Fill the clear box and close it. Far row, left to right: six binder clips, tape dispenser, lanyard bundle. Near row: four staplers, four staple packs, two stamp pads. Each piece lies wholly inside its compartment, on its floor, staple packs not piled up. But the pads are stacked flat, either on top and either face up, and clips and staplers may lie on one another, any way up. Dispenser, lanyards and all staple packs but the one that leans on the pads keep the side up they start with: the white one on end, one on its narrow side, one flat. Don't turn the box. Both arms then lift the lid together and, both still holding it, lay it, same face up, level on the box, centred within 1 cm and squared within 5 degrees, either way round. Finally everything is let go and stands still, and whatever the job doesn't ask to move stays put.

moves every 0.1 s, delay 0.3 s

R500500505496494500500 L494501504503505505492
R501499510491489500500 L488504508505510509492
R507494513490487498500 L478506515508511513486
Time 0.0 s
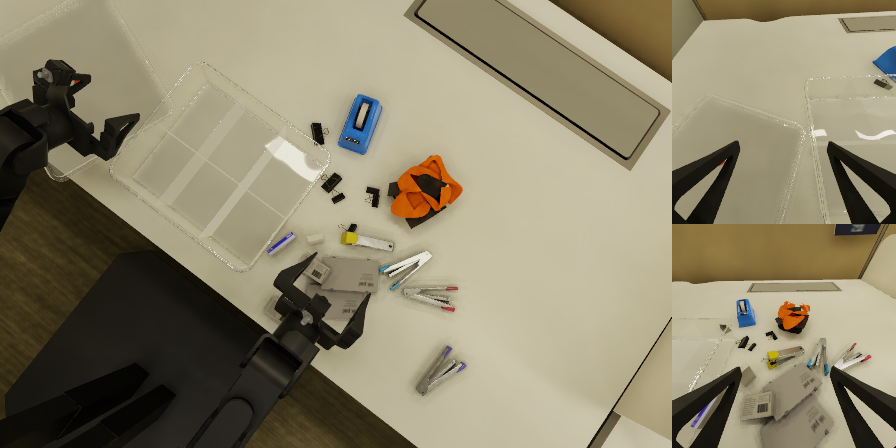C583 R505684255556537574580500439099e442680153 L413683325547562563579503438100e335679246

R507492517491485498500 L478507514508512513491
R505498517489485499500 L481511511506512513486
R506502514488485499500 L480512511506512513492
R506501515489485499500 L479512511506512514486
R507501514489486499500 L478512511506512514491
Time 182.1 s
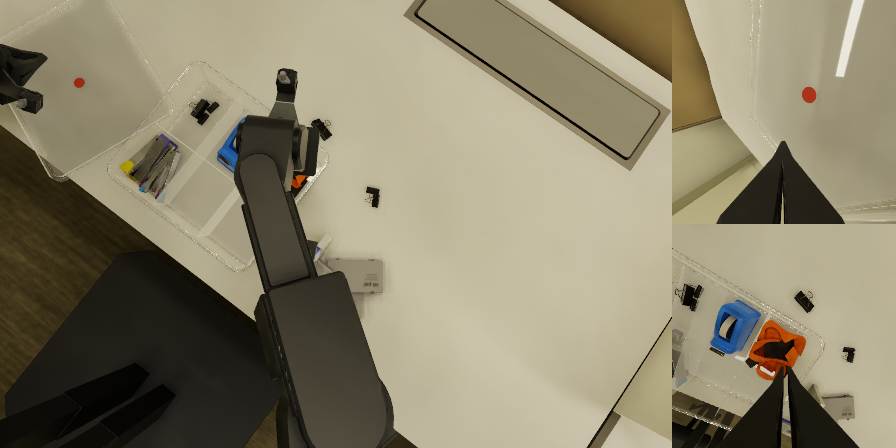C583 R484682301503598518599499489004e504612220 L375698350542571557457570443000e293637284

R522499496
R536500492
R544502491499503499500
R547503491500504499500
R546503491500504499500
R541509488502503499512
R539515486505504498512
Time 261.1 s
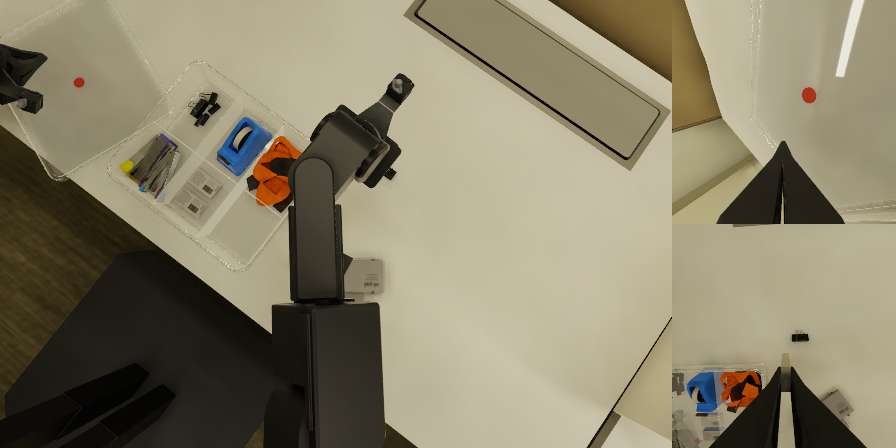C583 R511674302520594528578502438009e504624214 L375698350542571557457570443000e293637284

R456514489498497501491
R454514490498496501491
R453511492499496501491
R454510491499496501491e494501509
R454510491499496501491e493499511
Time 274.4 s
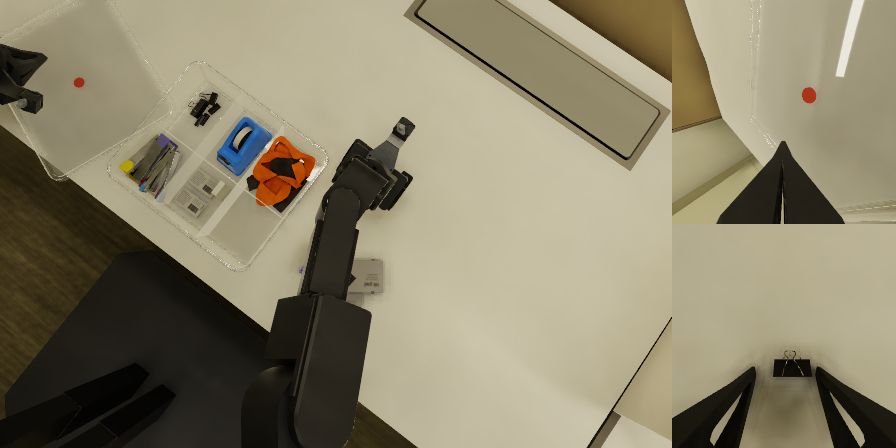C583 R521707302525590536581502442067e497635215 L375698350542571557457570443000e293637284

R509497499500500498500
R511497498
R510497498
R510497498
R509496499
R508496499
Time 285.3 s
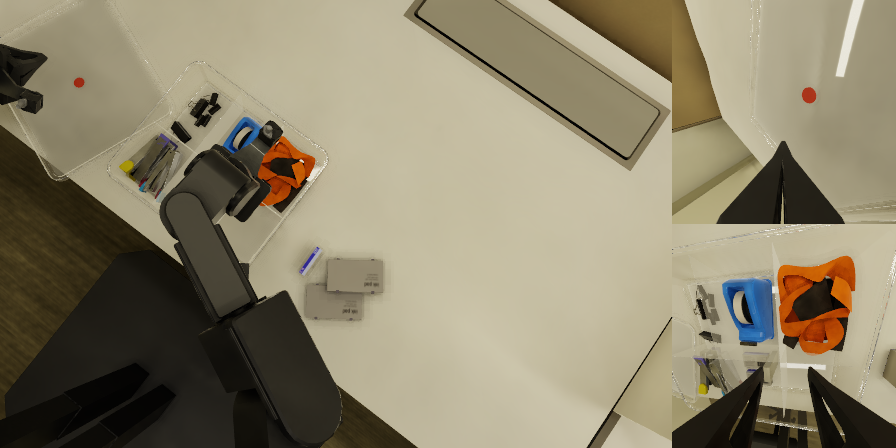C583 R465690289495598518577515438049e494638215 L375698350542571557457570443000e293637284

R528492476497498497500e524474482
R531490477498497496500
R528491476498498497500
R527494474496498498500
R526494475496497498500e518476481
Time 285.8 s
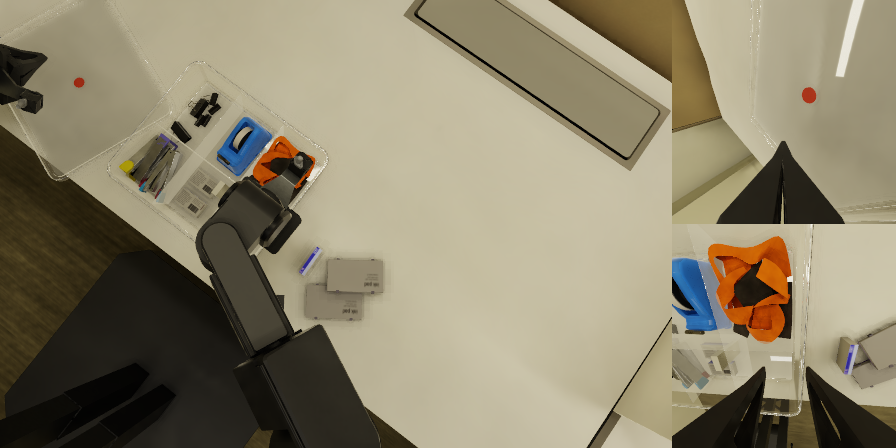C583 R478690275497600509579508439044e505630205 L375698350542571557457570443000e293637284

R519492487499499497500e513477491
R520493490500499496495
R514497490499498498500
R516499486
R514498490499500498500
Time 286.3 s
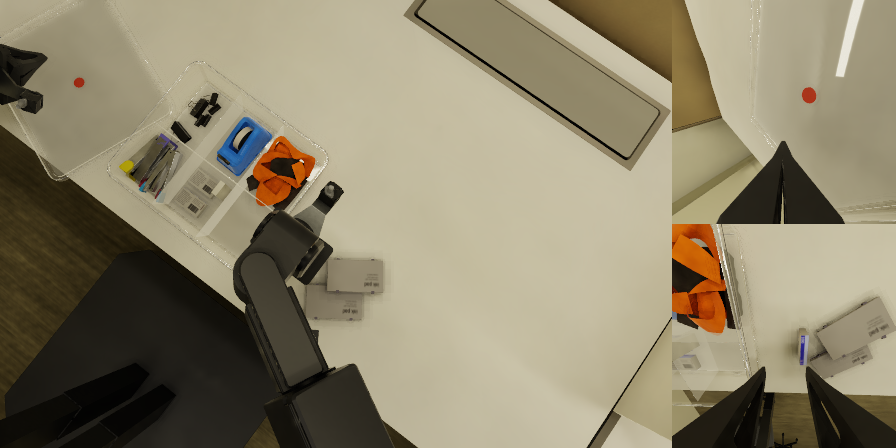C583 R487690264498600503580503440043e511624196 L375698350542571557457570443000e293637284

R507502495e504491498
R502506499e502494502
R507504500
R508501503
R508503501
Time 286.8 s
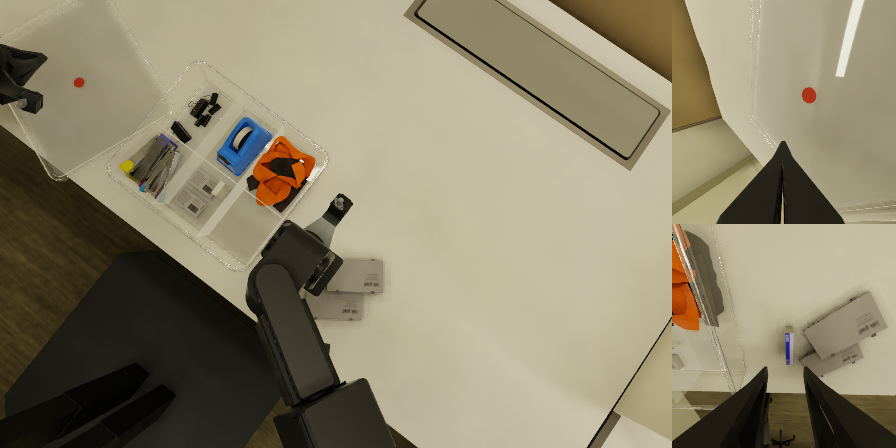C583 R489694259498600500581501441040e513623194 L375698350542571557457570443000e293637284

R508505500
R507506499
R506507497499501499500
R505505497
R505503499
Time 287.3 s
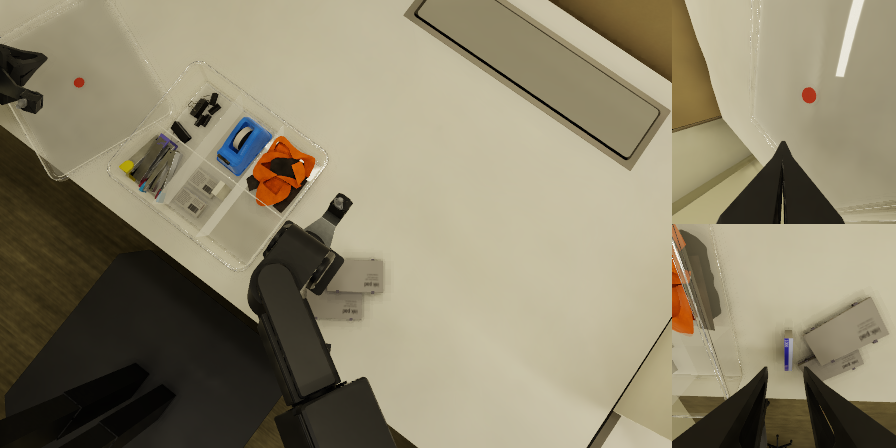C583 R491695260500600502581501442040e513623194 L375698350542571557457570443000e293637284

R504502499
R504502499
R503502499
R504502499
R503501499
R502501499
hold
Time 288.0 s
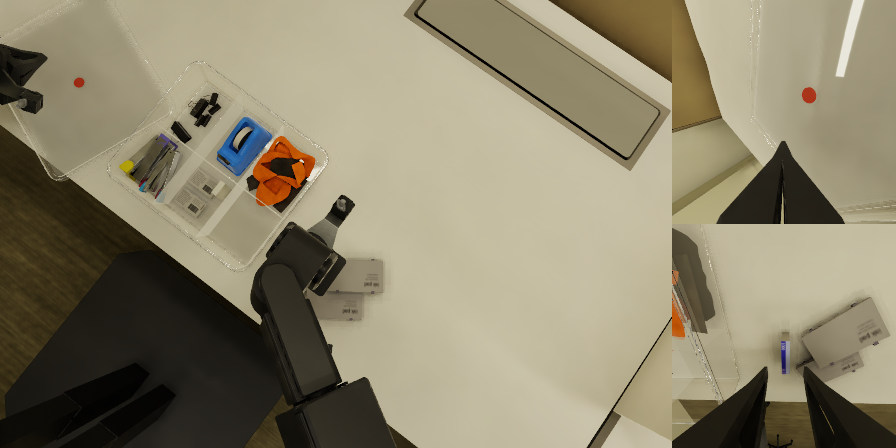C583 R492696260500600501581501442040e513623194 L375698350542571557457570443000e293637284

hold
R500505500
R499510501500499500500
R498512501
R497507501
R497505502
R498506502
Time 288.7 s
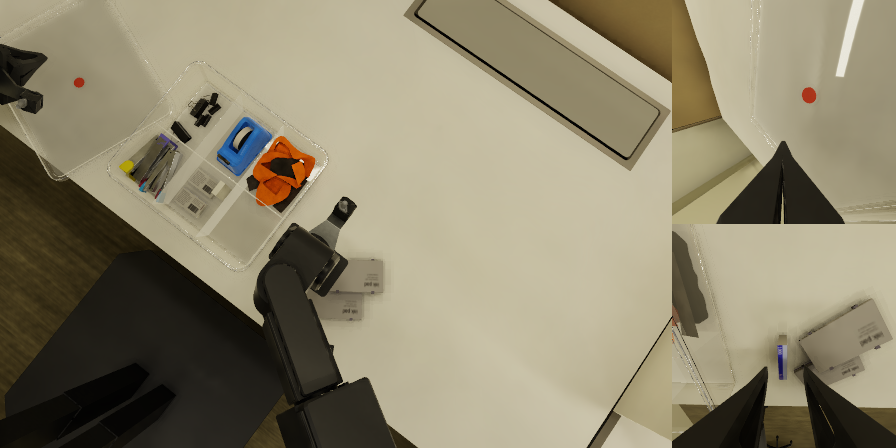C583 R492699260500600501581500442040e512624194 L375698350542571557457570443000e293637284

R497508501
R497508501
R497506502
R498503503
R497501503
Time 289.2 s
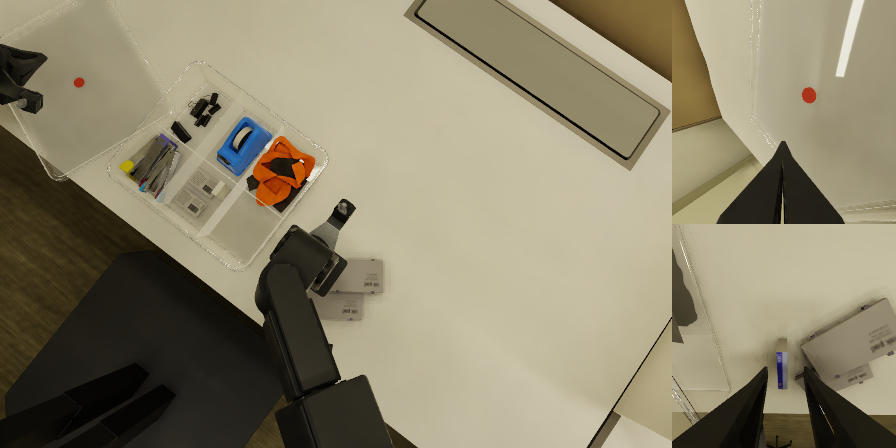C583 R492703259500600501581500442040e511626194 L375698350542571557457570443000e293637284

R498499503
R498499502
R497499502
R498499502
R497499503
R498499502
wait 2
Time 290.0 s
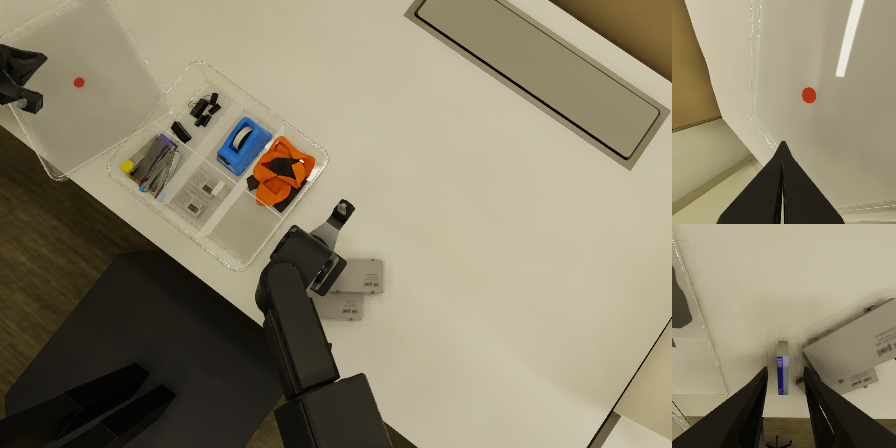C583 R492704260500600500581500442040e511627194 L375698350542571557457570443000e293637284

hold
R500500500499500500460
R500500500499500500460
R500499501500500500476
R501499501500500500494
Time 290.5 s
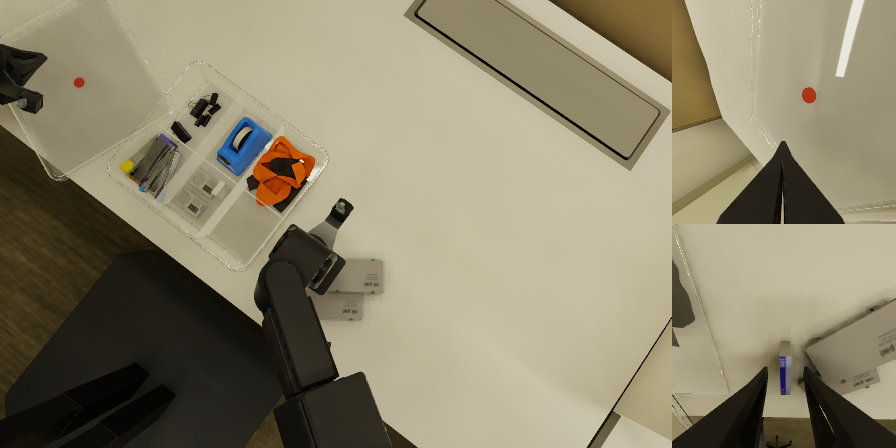C583 R491704260500600501582500442024e511627194 L375698350542571557457570443000e293637284

hold
hold
hold
hold
R501490501
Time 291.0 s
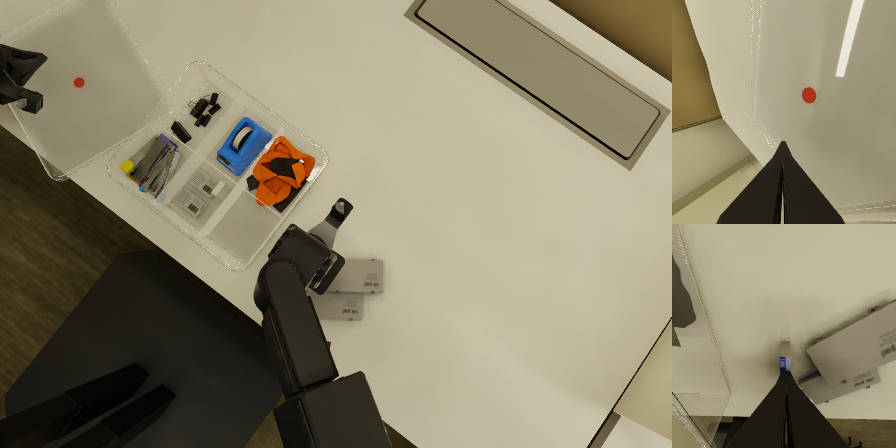C583 R491704260500600501582500442000e511627195 L375698350542571557457570443000e293637284

R501481500
R497465503
R493451507503498499500
R486453511503498499500
R480463510502498500500
R472476512502497500500
R466481516502496500492
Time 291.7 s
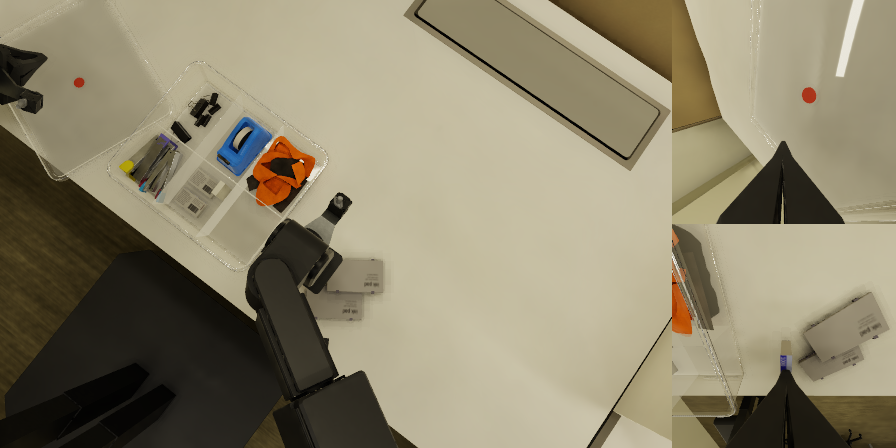C583 R490692261500600499580500440000e512622197 L375698350542571557457570443000e293637284

R463487516502496500491e491492529
R466490517502497500491e490493529
R466492514501497500491
R466494515
R465496514
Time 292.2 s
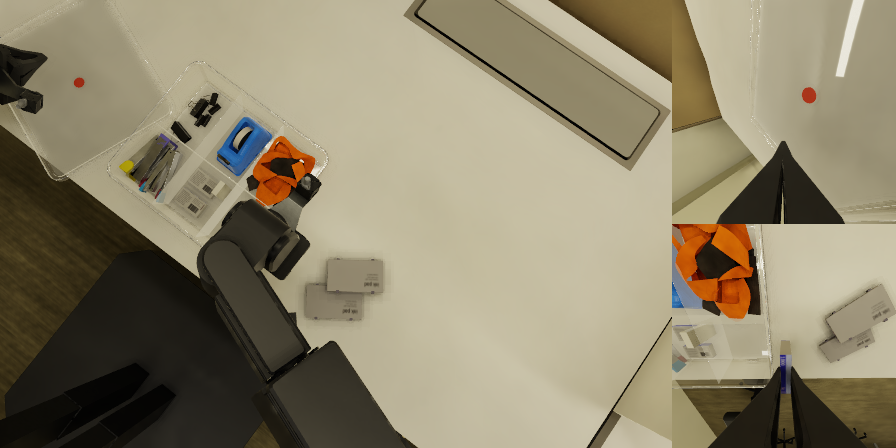C583 R478684266500600499579500439010e510618206 L375698350542571557457570443000e293637284

R466496515
R468497515
R470498514501500500491
R484499509
R486501507
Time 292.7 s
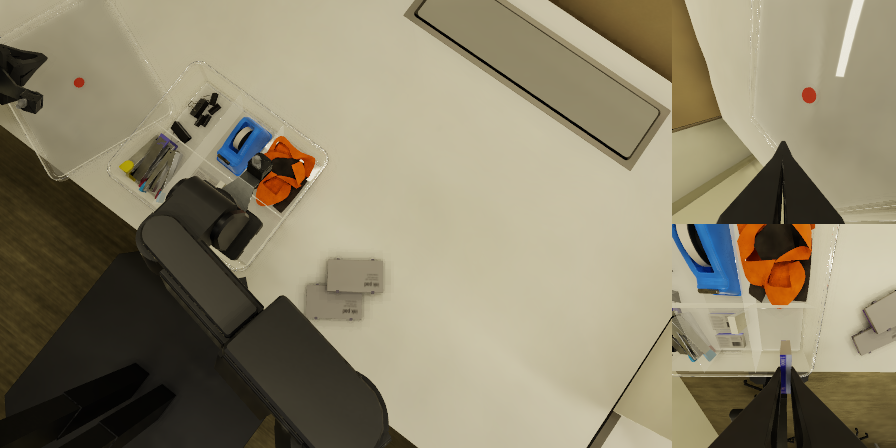C583 R461682273499600500580501441010e502619219 L375698350542571557457570443000e293637284

R487501508
R483501509
R485500506
R492505502
R497509501
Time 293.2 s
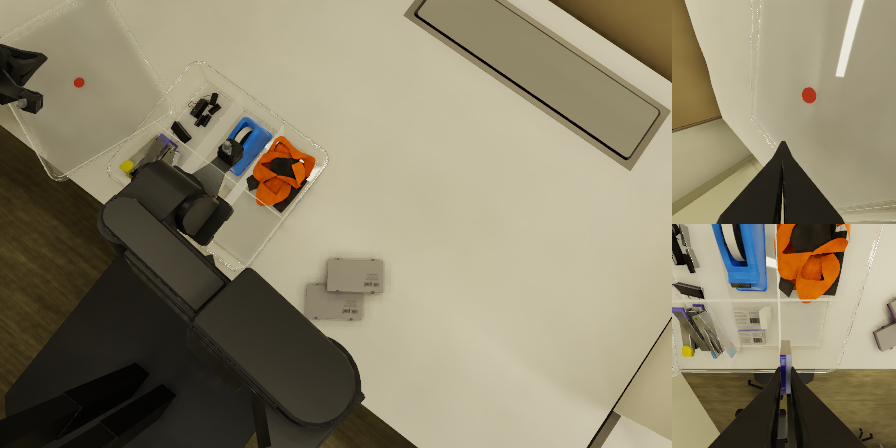C583 R450681278499600501580501440010e496621227 L375698350542571557457570443000e293637284

R495511500
R493510500
R494509501
R495509501
R495509500
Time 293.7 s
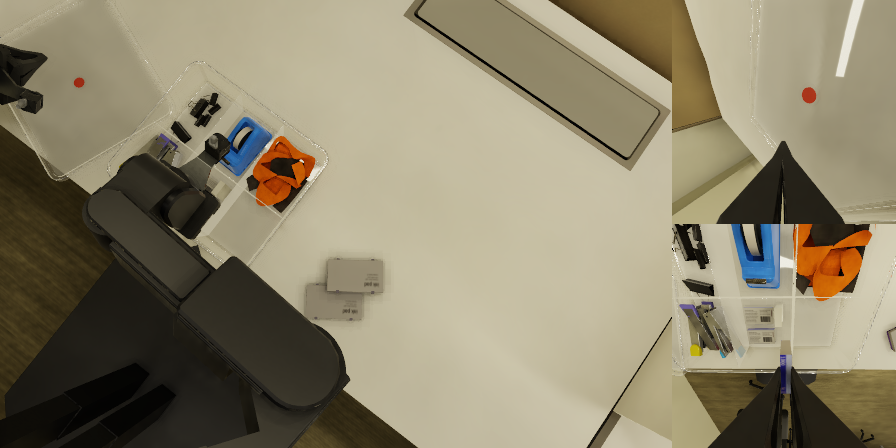C583 R447684279499600501580501440010e492622230 L375698350542571557457570443000e293637284

R496507500
R498504500
R499503499
R500503499
R499503499
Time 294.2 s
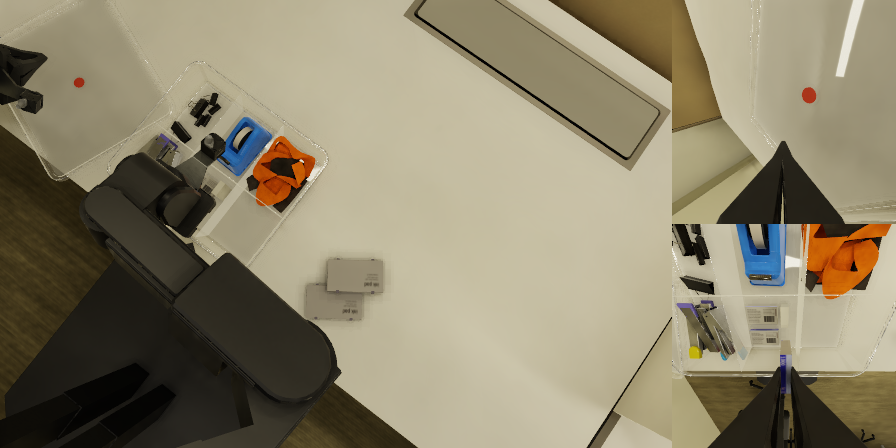C583 R446686280499600500580501440010e490624230 L375698350542571557457570443000e293637284

R499503499
R499502498
hold
hold
hold
R499506501
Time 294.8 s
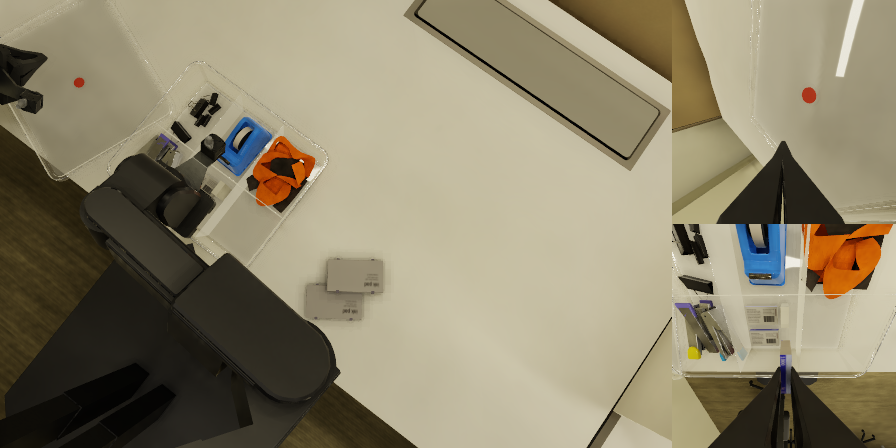C583 R446686280499600501580501440010e490626230 L375698350542571557457570443000e293637284

R498511503
R498516502
R499516502
R501516501
R501516501
R501509500
R501508501
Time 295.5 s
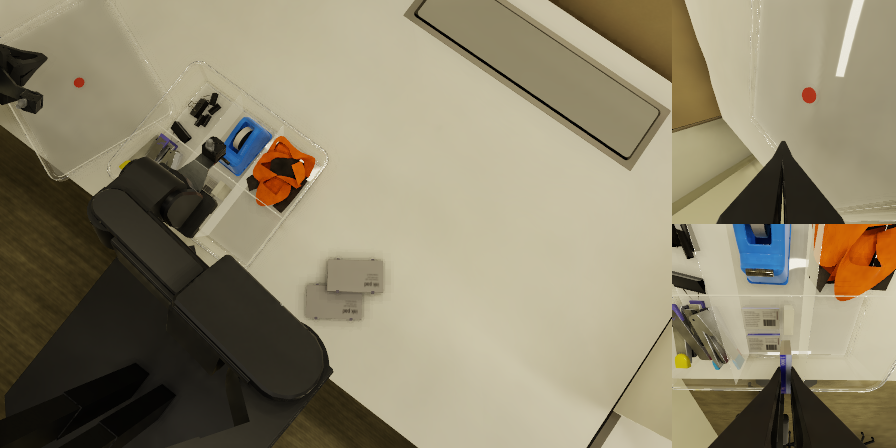C583 R445693281500600501580500441010e488629230 L375698350542571557457570443000e293637284

R501507503
R501510501
R499505501
R500503503
R500503504
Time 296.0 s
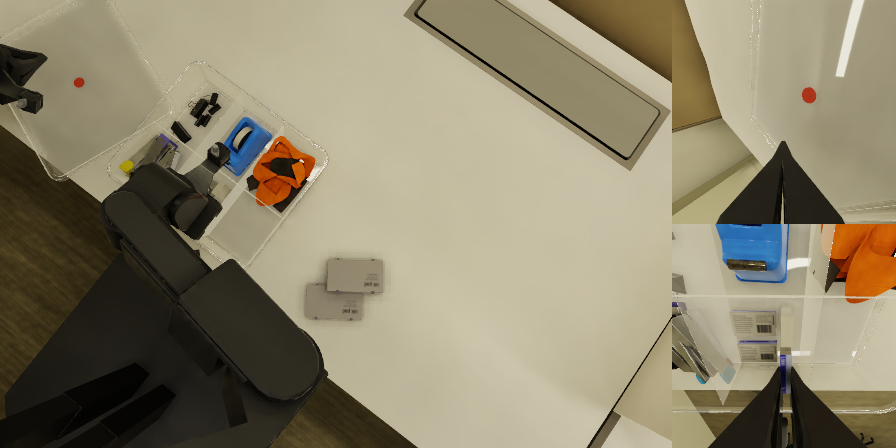C583 R445699280500600500581500441010e487633228 L375698350542571557457570443000e293637284

R500506502
R500507501
R500504502
R501500503
R501500503
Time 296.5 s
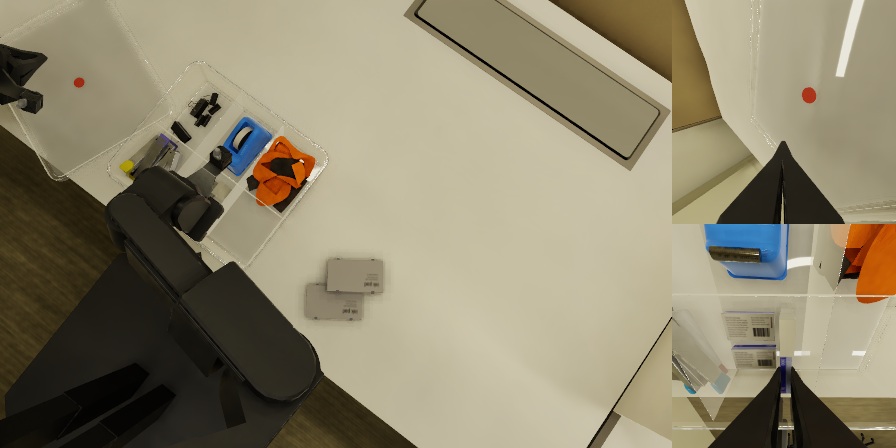C583 R445702280500600500581500441010e486635228 L375698350542571557457570443000e293637284

R500500502
R500500502
hold
hold
hold
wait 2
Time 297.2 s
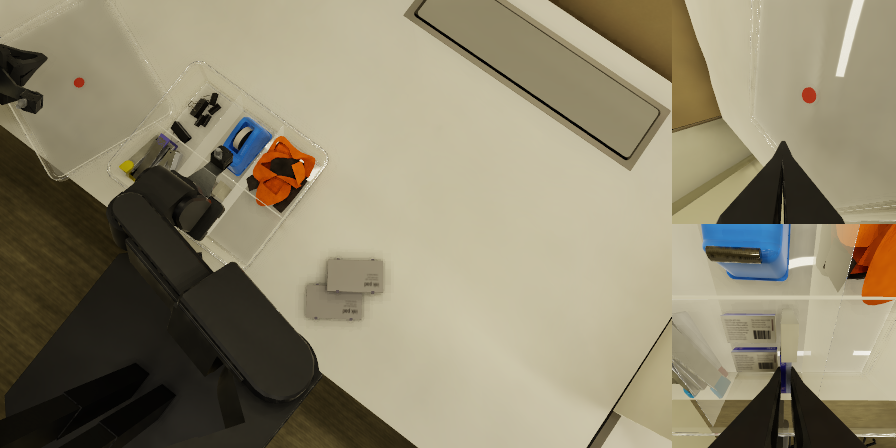C583 R445702280500600500580500440010e486636227 L375698350542571557457570443000e293637284

R500500500500500499514
R500500500500500499511
R500500500500500500508
hold
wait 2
R500493499
